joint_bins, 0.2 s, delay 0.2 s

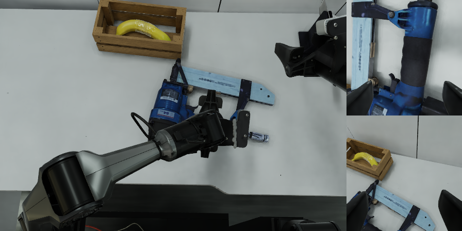R joints 5 72 -75 22 49 -22, 356 -223 374, 73 34 -60, 35 -93 -10, 75. L joints -61 114 -90 18 54 26, 266 -77 138, 34 -14 -93, -93 8 -35, 76. Camera 35 17 920, 30 0 -95, 2 -100 1

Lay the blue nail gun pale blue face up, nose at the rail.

128 128 128 128 128 128 193 127 127 130 129 127 127 195
